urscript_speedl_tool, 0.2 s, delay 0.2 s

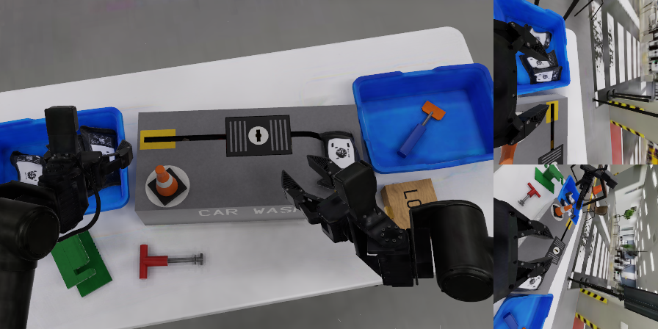R 92 854 323, -47 50 73, 84 0 54, 48. L -292 938 409, -3 73 69, 100 0 4, 104. Camera 1118, 0 93 36, 100 0 0

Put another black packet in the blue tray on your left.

speedl(in_tool([-0.021, 0.093, -0.050, -0.07, 0.05, 0.02]), a=5) # right
rq_move(137) # right
speedl(in_tool([0.046, 0.092, -0.027, -0.02, 0.00, 0.04]), a=5) # left
rq_move(0) # left
